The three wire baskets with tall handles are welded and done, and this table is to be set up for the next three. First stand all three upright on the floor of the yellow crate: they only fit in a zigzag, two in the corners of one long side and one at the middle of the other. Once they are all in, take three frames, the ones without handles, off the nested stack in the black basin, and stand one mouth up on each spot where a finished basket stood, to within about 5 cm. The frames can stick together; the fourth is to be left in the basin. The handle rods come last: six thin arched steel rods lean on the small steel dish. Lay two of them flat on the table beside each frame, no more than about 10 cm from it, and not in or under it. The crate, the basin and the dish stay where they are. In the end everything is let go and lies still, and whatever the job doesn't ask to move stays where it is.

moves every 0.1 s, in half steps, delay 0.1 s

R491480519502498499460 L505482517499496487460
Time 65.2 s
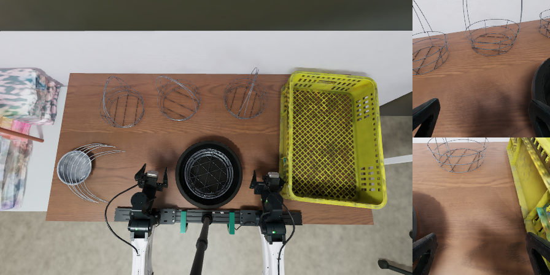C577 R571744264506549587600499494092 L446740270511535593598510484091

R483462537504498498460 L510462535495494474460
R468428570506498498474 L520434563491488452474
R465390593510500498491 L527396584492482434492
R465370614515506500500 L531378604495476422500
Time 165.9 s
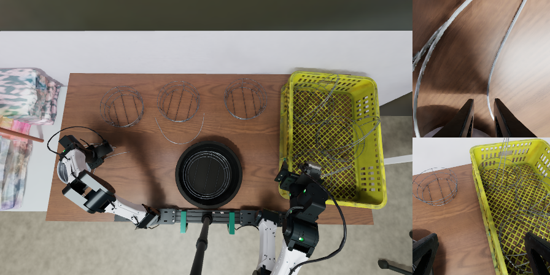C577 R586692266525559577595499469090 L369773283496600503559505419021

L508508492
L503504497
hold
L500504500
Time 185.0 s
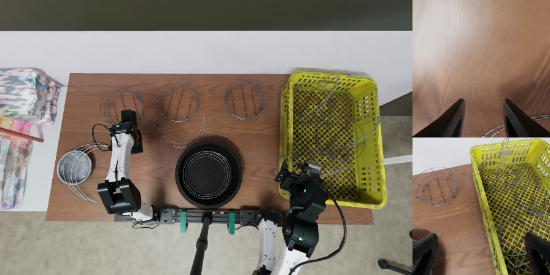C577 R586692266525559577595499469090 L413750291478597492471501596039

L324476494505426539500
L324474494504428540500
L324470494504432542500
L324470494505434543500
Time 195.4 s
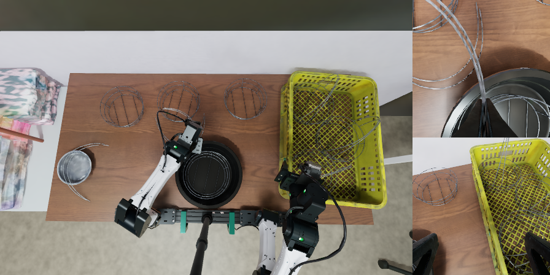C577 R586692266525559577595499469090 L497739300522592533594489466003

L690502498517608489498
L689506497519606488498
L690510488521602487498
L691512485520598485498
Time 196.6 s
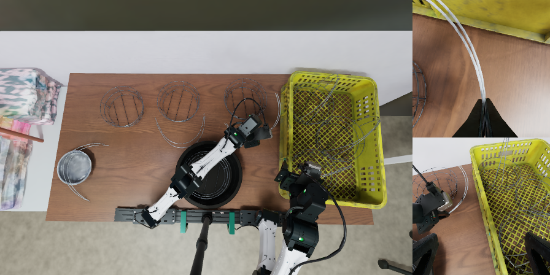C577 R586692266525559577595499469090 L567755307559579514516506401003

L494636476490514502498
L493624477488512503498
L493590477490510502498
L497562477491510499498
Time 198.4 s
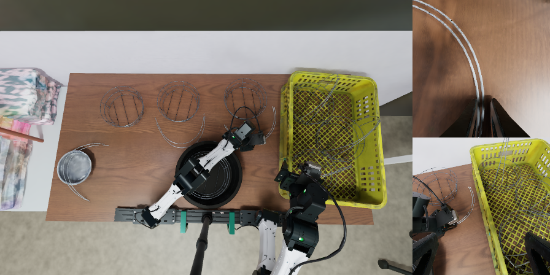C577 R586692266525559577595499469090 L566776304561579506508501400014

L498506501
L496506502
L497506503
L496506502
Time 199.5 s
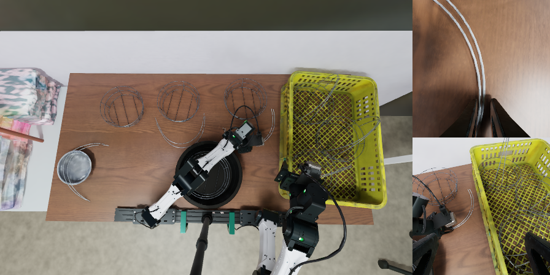C577 R586692266525559577595499469090 L560774300552586500510494401014

L415314503520490481528
L373354501516484482528
L347400501514478486513
L342424497511478489500
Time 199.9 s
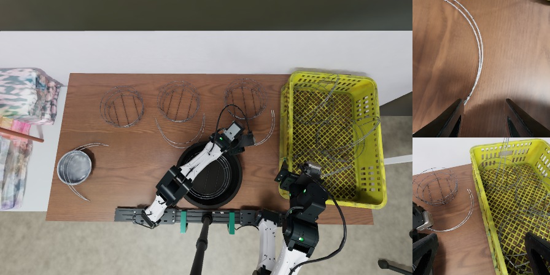C577 R586692266525559577595499469090 L537758297554584509521497402042

L346426491511478491500
L351422491515478489500
L348428490516478491500
L352428493518478492500
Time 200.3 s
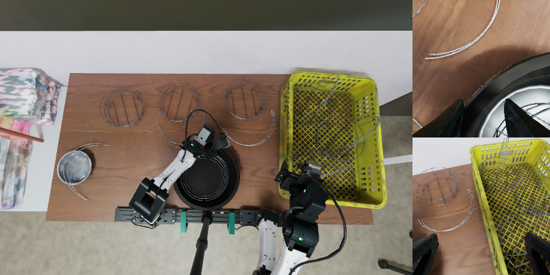C577 R586692266525559577595499469090 L508755293550585517537496407042

L352426493520476496500
L350430489520476500500
L348436490519476505500
L345442491522476510500
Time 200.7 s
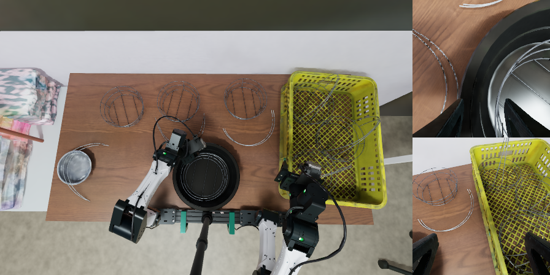C577 R586692266525559577595499469090 L480750290543586526554499416042

L343446492521474515500
L342448490521472519500
L339450489517468521500
L337452488516466524500
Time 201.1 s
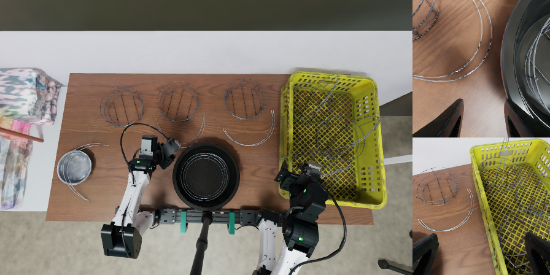C577 R586692266525559577595499469090 L456747287530589534569504428042

L337454488513464525500
L336454486511464526500
L334450487509464527500
L331440495510466528500
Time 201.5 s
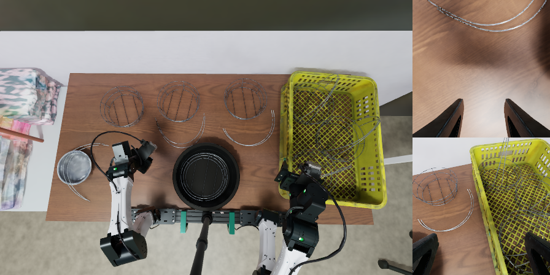C577 R586692266525559577595499469090 L425747280510593535587509451042

L327436501508468529500
L325438497503468527500
L324440494498472527500
L323438492498474527500
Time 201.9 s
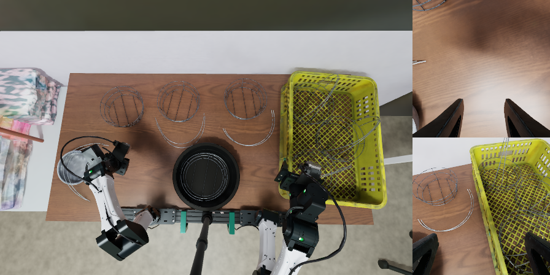C577 R586692266525559577595499469090 L397744277495596529595514471042

L320438491496478526500
L321438486495482524500
L319438487492486523500
L320438484491490521500
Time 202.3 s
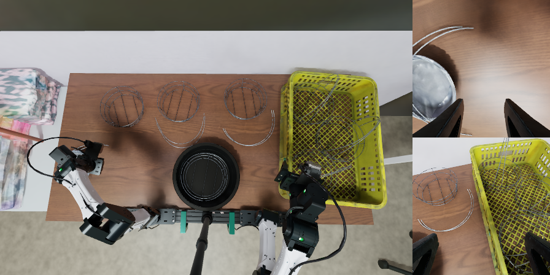C577 R586692266525559577595499469090 L369742273488597518597515484042

L322440484491494521500
L324442483491496521500
L344470490493498520500
L363496494495500519500
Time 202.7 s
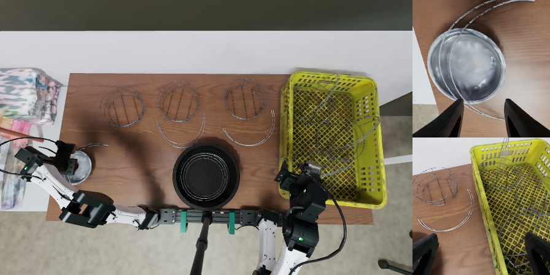C577 R586692266525559577595499469090 L345742271484598511598517488042

L407516500498504516500
L437520505502504514500
L459492506504504516500
L476472504505504513500
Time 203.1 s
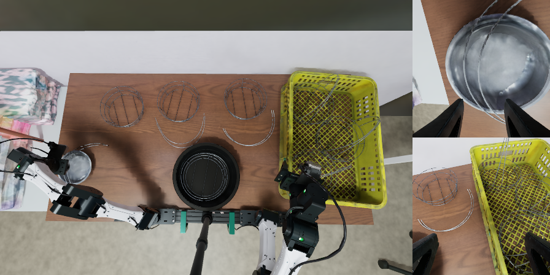C577 R586692266525559577595499469090 L335751271482598508597519488042

L483468501504504509500
L483468501504504509500
L483466501505504511500
L483464501505502511500
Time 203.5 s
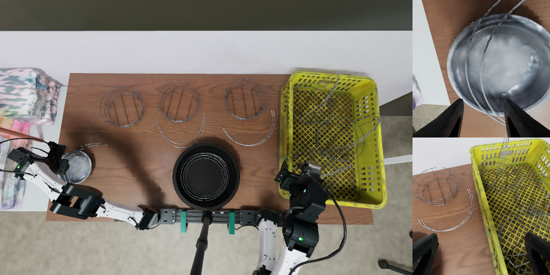C577 R586692266525559577595499469090 L335751271482598507597519487042

L484464502505502511500
L486466502504502509500
L488468503506500508500
L493472503505500507500
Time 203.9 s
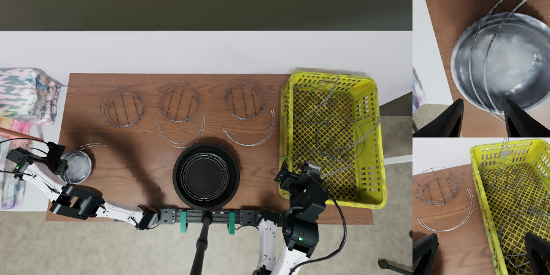C577 R586692266525559577595499469090 L333750271480598508597521486042

L497478503504500505500
L497480503
L499482503
L499488503
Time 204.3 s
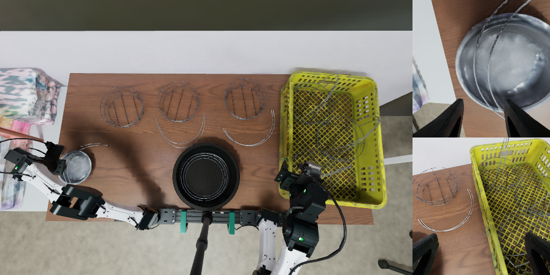C577 R586692266525559577595499469090 L333748271478597509596523486042

L501494502
hold
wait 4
L499512503
L495524504
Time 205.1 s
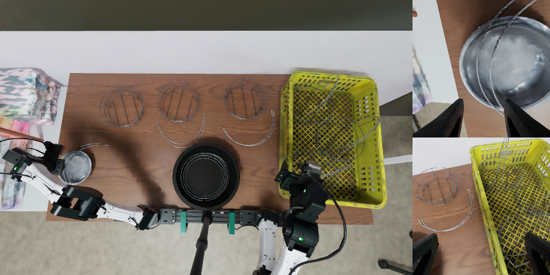C577 R586692266525559577595499469090 L332747272477597511596524487042

L492548506499496498500
L494574507498496494500
L499600503495494489500
L508622499493494483500
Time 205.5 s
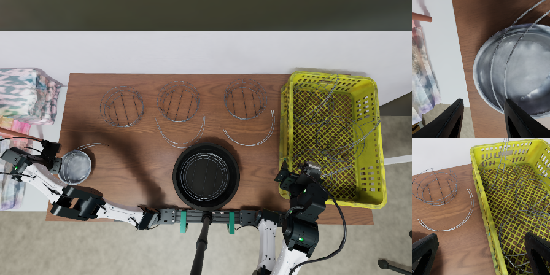C577 R586692266525559577595499469090 L327747274470594514594532488042

L514628496490494480500
L517620493490496480500
L518600492490496482500
L520586491490496482500
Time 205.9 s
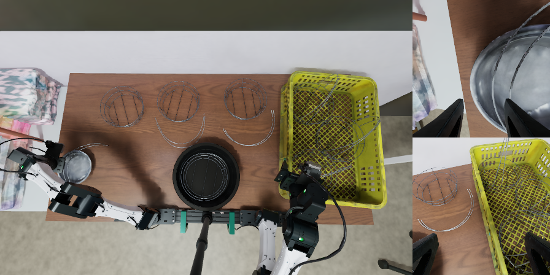C577 R586692266525559577595499469090 L326756275471595514595530489042

L522576491491496484500
L522572491491496484500
L522568491491498484500
L524568490491498484500
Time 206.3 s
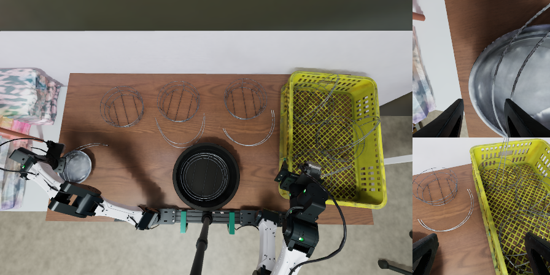C577 R586692266525559577595499469090 L325757275471595514595530489042

L524568490491498484500
L524568490491498484500
L520558491492498486500
L514536496496498491500
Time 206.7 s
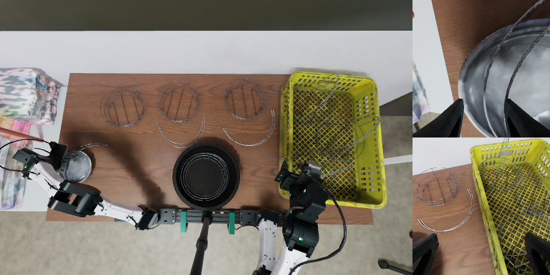C577 R586692266525559577595499469090 L328765274477597510596524489042

L506510500
hold
hold
hold
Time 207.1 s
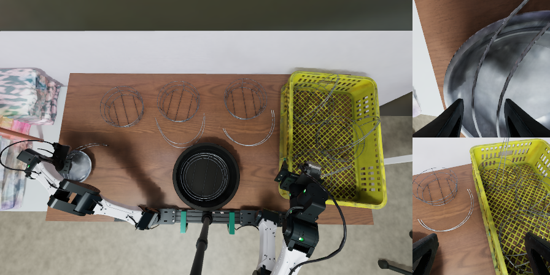C577 R586692266525559577595499469090 L328766274478597510597523489042

L502498499500500500460
L502498499500500500460
L500498500500500500482
hold
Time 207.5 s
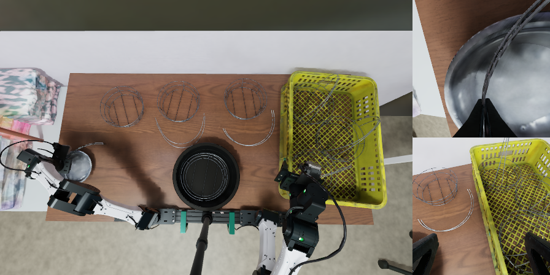C577 R586692266525559577595499469090 L328766274478597510597523490002

L502486499
L502472499
L500442500
L493412503
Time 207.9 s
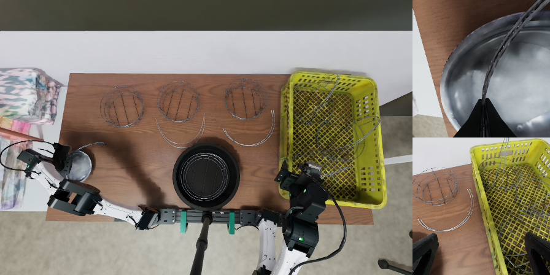C577 R586692266525559577595499469090 L331766272483598508598518490001

L479402511504502514499
L469404515508502518499
L476426510506502515499
L478438509506502515499
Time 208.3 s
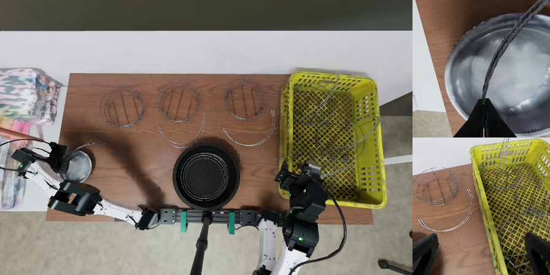C577 R586692266525559577595499469090 L331759272484598507598517490001

L478446509506502515499
L482450508505502513499
L482450508505502513499
L480450510505502513499
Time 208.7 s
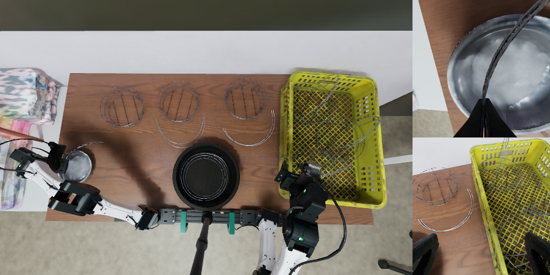C577 R586692266525559577595499469090 L330757273483598508598518490001

L484458509505502513499
L491468504502502510499
L494478500500500506499
L496490500
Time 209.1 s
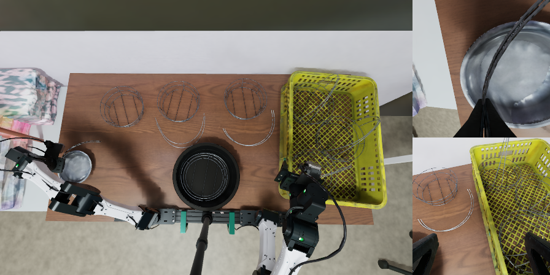C577 R586692266525559577595499469090 L329752273479597510597522490001

hold
hold
hold
L518496506503486497499
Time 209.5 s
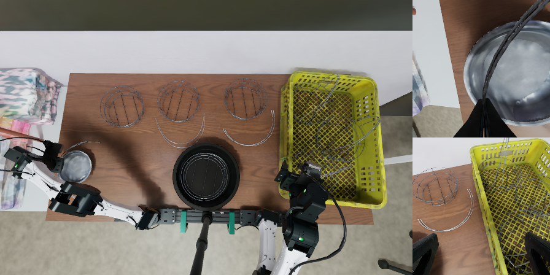C577 R586692266525559577595499469090 L328752273478597509597523490001

L535492511504472494499
L575486523510442487499
L609488532511416480499
L629494535513396473499
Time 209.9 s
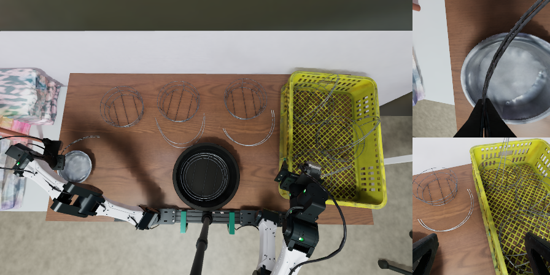C577 R586692266525559577595499469090 L339746278479597509597520514001

L631500534514382472499
L626514527513374473499
L624526522511370474499
L621544521509368475499
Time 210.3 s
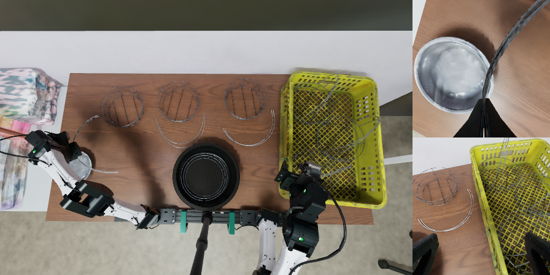C577 R586692266525559577595499469090 L359745285485599507576506564001

L621556519505368476499
L621562521502368480499
L623564524499366483499
L617572520499374487499
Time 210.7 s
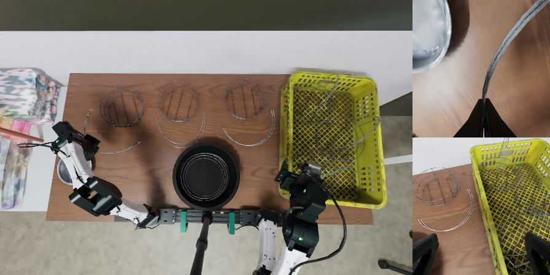C577 R586692266525559577595499469090 L378751289492600503535500594001

L609580517496382491499
L572604500494412492499
L537624491493438494499
L518624475489462494499
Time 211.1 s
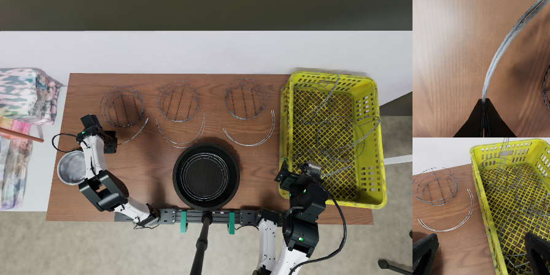C577 R586692266525559577595499469090 L391761296491599506493493599001

L514622466482478492499
L515602463481488491499
L513582464482492492499
L512564467482494494499
